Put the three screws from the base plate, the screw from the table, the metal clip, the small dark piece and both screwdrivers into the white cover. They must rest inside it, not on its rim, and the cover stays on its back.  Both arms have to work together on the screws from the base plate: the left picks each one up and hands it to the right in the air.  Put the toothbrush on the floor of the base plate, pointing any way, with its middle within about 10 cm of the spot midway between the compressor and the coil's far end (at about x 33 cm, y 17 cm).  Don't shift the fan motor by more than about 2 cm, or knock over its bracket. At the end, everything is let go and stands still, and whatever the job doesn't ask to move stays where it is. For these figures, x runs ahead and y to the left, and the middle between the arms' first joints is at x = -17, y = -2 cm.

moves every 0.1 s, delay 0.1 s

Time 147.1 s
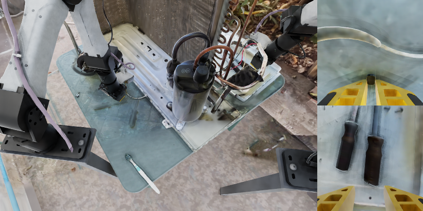C563 R588662378475594522572503569028 L441680350499600500581500442007

R509443493506516509500 L506473523507500498500
R507436491507519510500 L506462519507500498500
R504430489508521511500 L508442516508501498500
R502428490509522512500 L511430513508502497500
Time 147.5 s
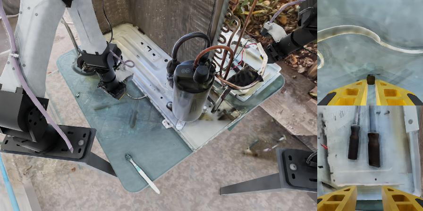C563 R591647373473592529582506557026 L441675351499600501581501442007

R498432487508522512500 L518430513513507496500
R494437483507522513500 L525437515519513495500
R490441481506521515500 L531444512520517495500
R488443480504519518500 L532448510520519496500
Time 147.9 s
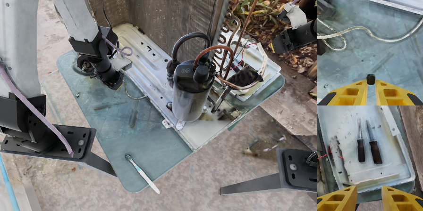C563 R590626367472586543592511537026 L446655351503599514576506435007

R485445479503517520500 L534447511521520496500
R481447477502516522500 L534446511522520496500
R475451474500515523500 L534446508522520496500
R471453473500514524500 L533446506522519496500
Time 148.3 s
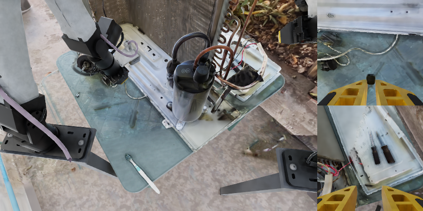C563 R585611360465579550594527523026 L456641352513594531562516424007

R467456472500513524500 L533445503522519497500
R464458471499513525500 L532445502523519497500
R459461470499513525500 L533444500523519497500
R454463470499512525500 L532444497523518497500
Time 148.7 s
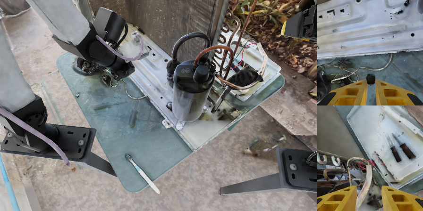C563 R579600353458572555589544511026 L465628351523587543549528417007

R452465471499512525500 L531445496523518497500
R453466471498512525500 L530447495523518496500
R456471472496512524500 L526453495522517497500
R460474474496512523500 L522458494520516497500
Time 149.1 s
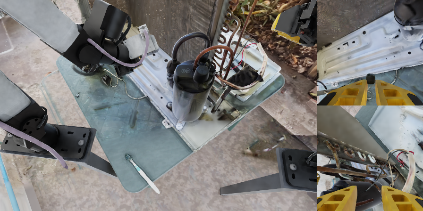C563 R564588345450561561579561504026 L475614349537576554534544417007

R470482480495511519500 L517466495517513498500
R472484481495512518500 L517465494517513498500
R471485481495512517500 L519464493517513497500
R475486482496511515500 L518465494516512497500
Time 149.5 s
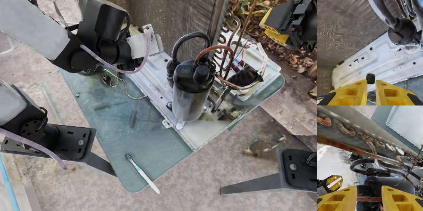C563 R550580338443551564565576497026 L481604346548565559521556420007

R476487484494511517500 L520462491518513496500
R475488484492510519500 L522458488520516496500
R484493488493508515500 L517466491516512497500
R484492488493507516500 L517465490516513497500
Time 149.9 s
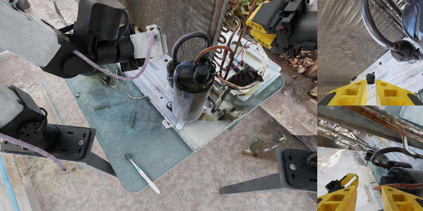C563 R542575334439545565553584491026 L487596344557556561514566426007

R479491487492506518500 L520463486518514496500
R482493488494505514500 L517466488516512496500
R482492488493505515500 L518464486516513496500
R479491487492506517500 L520463483517515496500
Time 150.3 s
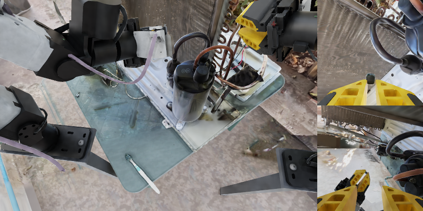C563 R534571331434539564540591485026 L492588341565546561507576435007

R483493489494505515500 L518466485515513495500
R483494489493506516500 L519464482515514495500
R481494489492506516500 L520463480516515496500
R484496490492505514500 L518464482515514495500
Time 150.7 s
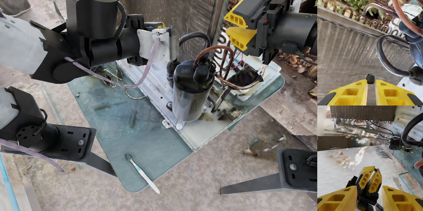C563 R526567327429531563525595481026 L497581338573538557500583445007

R487499492492505513500 L518463484514513495500
R489499493493505512500 L517464485513512494500
R488501492493504510500 L518462486513512494500
R491502494494504509500 L517462488513511493500
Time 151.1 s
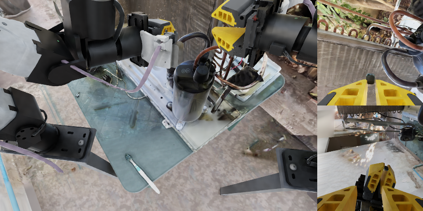C563 R519563324426525562511596474026 L501576333580532551493589454007

R494502495495504507500 L516462490512509493500
R496503496496504506500 L515463491510508492500
R497502496497504505500 L514464492509507492500
R498502496497503505500 L513464493509506492500
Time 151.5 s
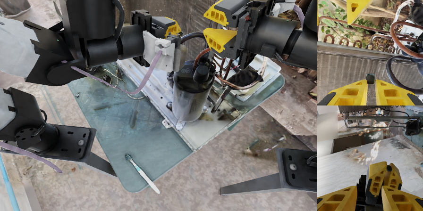C563 R515562324425522563504596471026 L504574331583529548491591460007

R498502496497503505500 L512464493509506492500
R497502496497503505500 L512463493509506492500
R498503496498502503500 L511464493508506492500
R501503497498502502500 L510467494507505492500
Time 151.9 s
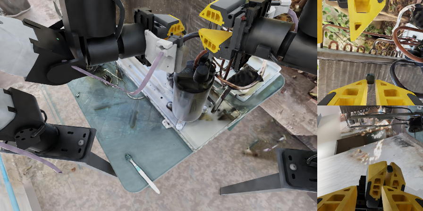C563 R514562323425521563500595469026 L506571330585527546490592463007

R502502497 L508470496506504492500
R502502497 L507472496505503493500
R502502497 L507473497505503493500
R503502498 L507473497505503493500
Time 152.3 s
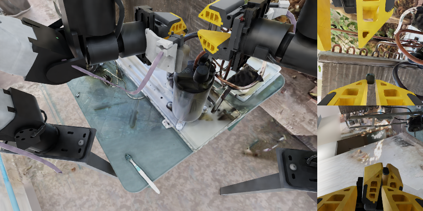C563 R513562323425521563499595468026 L506570329586526545490593465007

R503502498 L505478497504502494500
R502501498 L503486498503501496500
R501499498 L501494499
R501498499 L501498500
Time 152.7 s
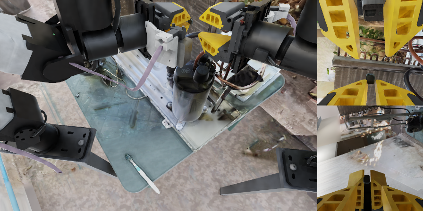C563 R514563322426521564499595468026 L508564328588519544495595469007

hold
hold
hold
hold
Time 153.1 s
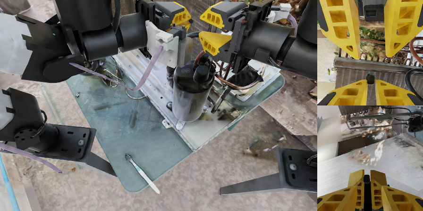C563 R514563322426520564498595468026 L508564328588519544495595469007

hold
R497500503
R494500505
R492502507
R492501507
R491497507
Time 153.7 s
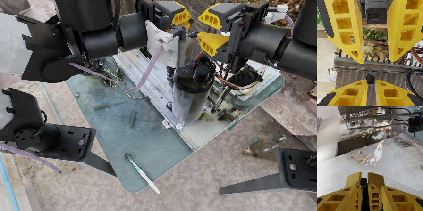C563 R513564323426521564499595467026 L508564328588518544495595469007

R489492509
R488491510
R490489508
R492489506
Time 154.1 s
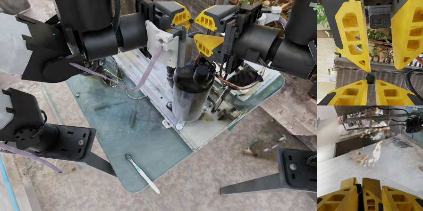C563 R512566324426522564500594467026 L508563328588518544495595469007

R493489505
R493489505
R493489505
R494489505
R495491504502500502495
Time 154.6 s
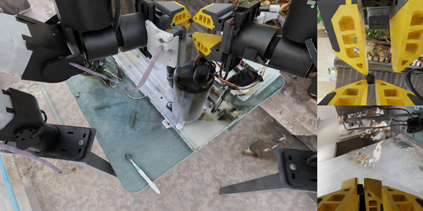C563 R511565325426522564499594467026 L508563328588518544495595469007

R497496502501500501495
R499499501500500500495
R500500500500500500495
R500500500500500500495
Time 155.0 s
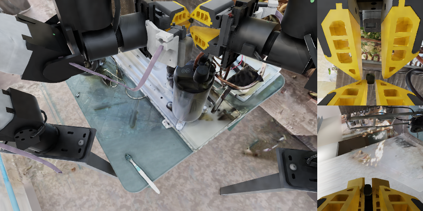C563 R510563326426520564498595469018 L508563328588518544495595469007

R500501500500500500495
R500501500500500500495
R500501500500500500495
R500500500500500500495
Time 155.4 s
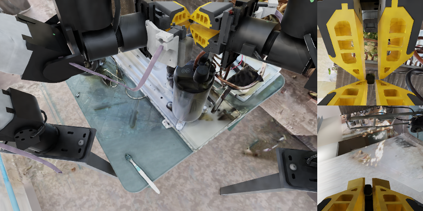C563 R510563326426520564498595468011 L508564328588518544495595469007

R500500500500500500495
R500500500500500500495
R500500500500500500495
R500500500500500500495
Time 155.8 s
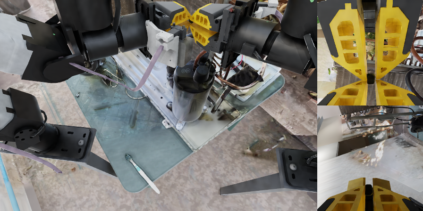C563 R510563326426520564498595469007 L508564328588519544495595469007

R500500500500500500508
hold
hold
hold
L500500500499500500514
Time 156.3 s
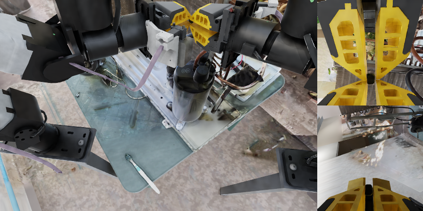C563 R510563326426520564498595469007 L508564328588519544495595469007

L500500500499500500514
L500500500500500500508
hold
hold
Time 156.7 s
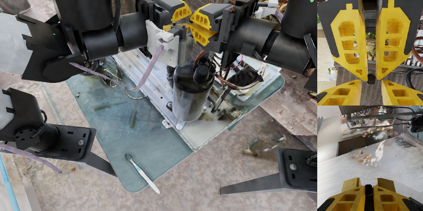C563 R510563326426520564498595469007 L508563328588518544495595469020

hold
R510499493 L490500497
R519497486 L481499493
R532498490501498496500 L472505494497499502500
R541506497502495493500 L466517496495498505500
R543513502503492489500 L464528500493497507500
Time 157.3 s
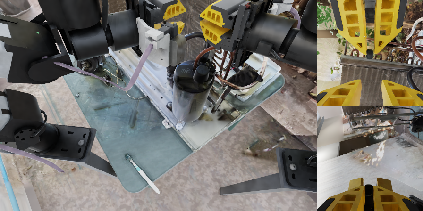C563 R516560324427520565498595469007 L504561327588518544496595469021

R538518501504487487500 L467533504491496507500
R533519501505483487500 L471535507490496508500
R531518502505481487500 L472539508489496509500
R517511498505482490500 L479531503492498506500
